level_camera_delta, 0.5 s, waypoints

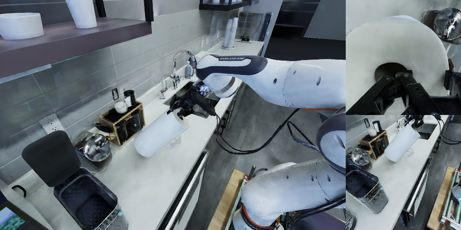R -3 477 617, -70 70 -11, -69 -71 -12, 41. Camera 757, 0 61 79, 100 0 0

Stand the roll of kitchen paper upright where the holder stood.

R530466563506499456461
